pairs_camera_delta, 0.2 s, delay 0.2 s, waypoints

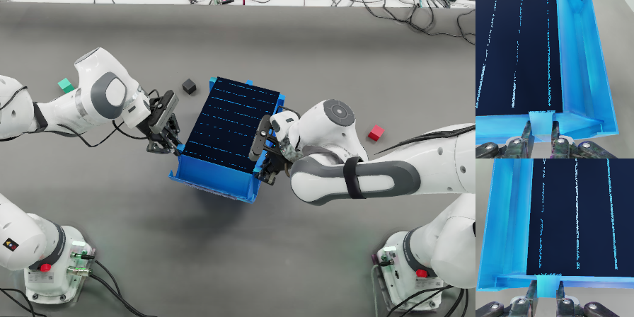R 66 39 1044, -39 38 84, 27 -82 50, 18. L -172 -26 1080, 50 59 63, -31 80 -51, 18. Camera 1174, 0 -40 -92

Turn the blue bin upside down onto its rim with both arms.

R: position x=-10 y=+34 z=+40 rotation rx=+7.6 ry=+3.0 rz=-0.3 grip=-18 | L: position x=-10 y=+27 z=+37 rotation rx=+7.7 ry=+2.3 rz=-2.3 grip=-18
